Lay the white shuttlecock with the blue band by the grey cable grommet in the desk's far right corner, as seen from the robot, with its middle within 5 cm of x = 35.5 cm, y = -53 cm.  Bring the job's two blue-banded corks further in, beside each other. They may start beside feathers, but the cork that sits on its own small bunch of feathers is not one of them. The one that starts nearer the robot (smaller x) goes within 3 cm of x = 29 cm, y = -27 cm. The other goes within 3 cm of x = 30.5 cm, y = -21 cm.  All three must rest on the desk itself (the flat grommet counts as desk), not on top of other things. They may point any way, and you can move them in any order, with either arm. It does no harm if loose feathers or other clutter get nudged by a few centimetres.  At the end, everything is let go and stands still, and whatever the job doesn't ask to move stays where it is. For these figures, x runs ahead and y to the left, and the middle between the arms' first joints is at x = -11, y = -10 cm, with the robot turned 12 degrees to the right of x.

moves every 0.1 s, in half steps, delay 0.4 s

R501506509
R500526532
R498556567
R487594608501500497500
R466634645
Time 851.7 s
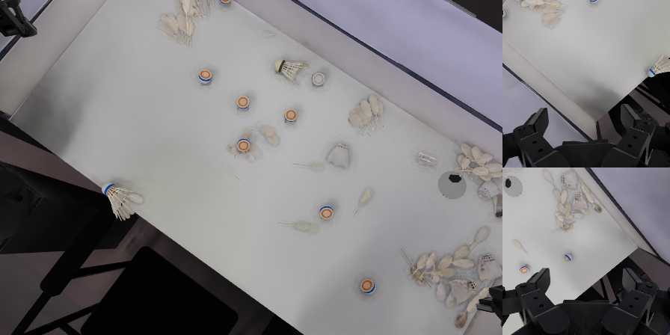C579 R577645222496600496521497402085 L417643338498600499521500402085

R436670672502500496500
R438642639
R408662645
R376676641503500498500
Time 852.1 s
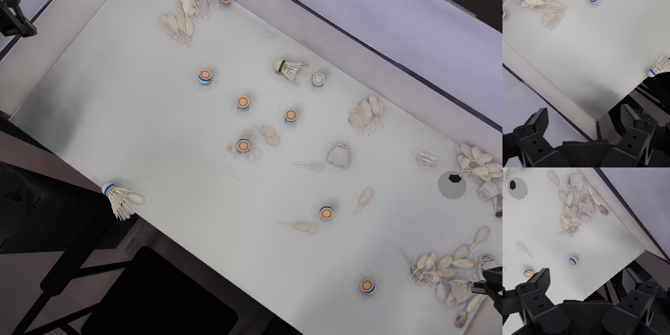C579 R577649227497600496521497402085 L417643338498600499521500402085

R393644610
R364658605
R346662591
R333664578502500499500
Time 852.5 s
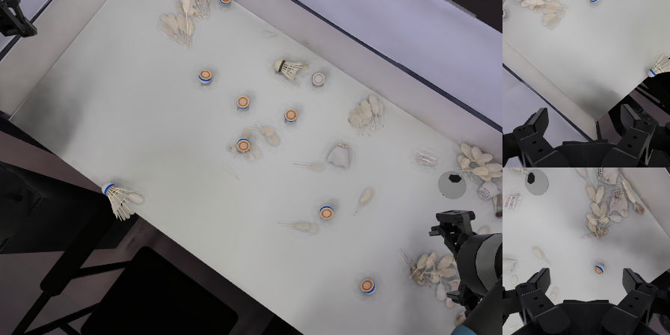C579 R570668248499600497521498402085 L417643338498600499521500402085

R339652559
R368620537
R409582519
R444550507
